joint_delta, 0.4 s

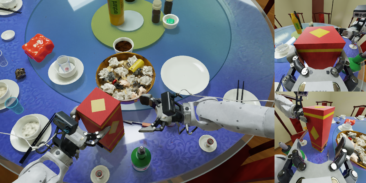R joints -143 65 113 -100 6 -29 -50, 453 16 224, 18 98 0, 98 -18 0, 115. L joints -2 -10 21 -125 10 0 17, 461 155 247, 71 -70 1, -70 -71 0, 117. Camera 137 77 900, 51 -9 -85, -18 -98 0

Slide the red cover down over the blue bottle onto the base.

R500500500500500500500501 L513492510507511504518460
